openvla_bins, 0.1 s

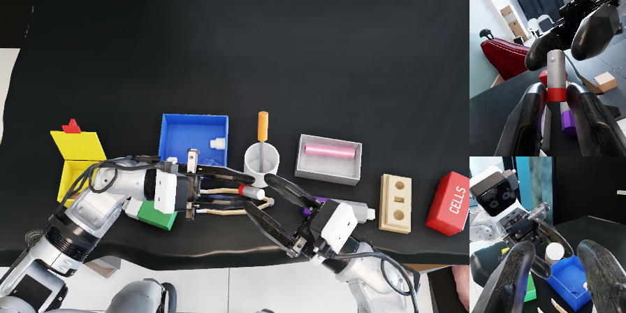R 36 50 545, -79 -59 16, 60 -72 35, 33. L 13 45 571, 100 9 -2, -9 99 7, 14. Camera 740, 0 -38 -92

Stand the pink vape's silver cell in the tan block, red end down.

128 128 128 128 127 128 11 128 128 128 128 128 128 0
